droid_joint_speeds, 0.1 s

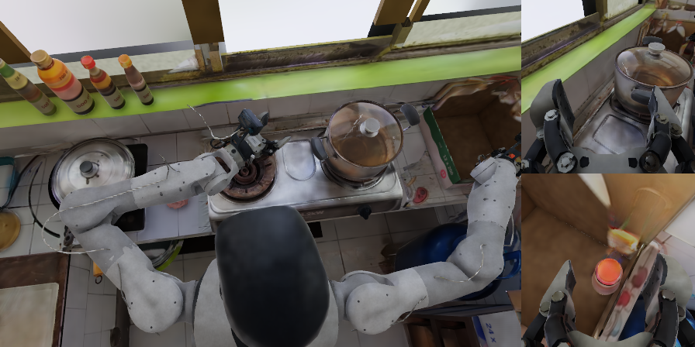R joints 24 -13 -44 -50 15 25 19, 455 -859 176, 48 -73 -50, -81 -59 8, 77. L joints -5 -44 6 -118 -4 18 6, 471 -48 386, 60 -80 0, -80 -60 0, 88. Camera -8 -5 1207, 38 1 -93, -1 -100 -2

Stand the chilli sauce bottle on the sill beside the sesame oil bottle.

[-0.22, -0.10, 0.01, 0.18, 0.20, -0.11, -0.11, 0.39, 0.00, 0.00, 0.00, 0.00, 0.00, 0.00, 0.00, 0.30]
